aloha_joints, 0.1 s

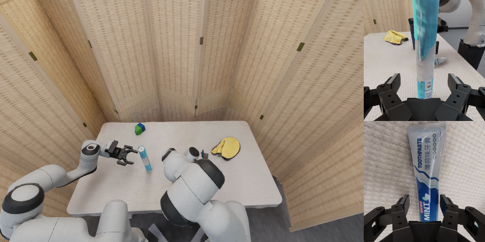R joints 82 26 -47 -141 83 146 78, 394 14 36, 2 36 -93, -35 88 33, 50. L joints 95 60 -68 -122 -7 107 74, 448 298 170, -10 -95 -31, -99 10 0, 76. Camera -84 -50 1098, 69 2 -73, 1 -100 -2
[1.663, 1.048, -1.192, -2.122, -0.118, 1.865, 1.292, 0.90, 1.432, 0.447, -0.828, -2.467, 1.453, 2.549, 1.355, 0.59]

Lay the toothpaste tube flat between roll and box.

[1.663, 1.048, -1.192, -2.122, -0.118, 1.865, 1.292, 0.89, 1.385, 0.490, -0.786, -2.420, 1.469, 2.518, 1.346, 0.52]
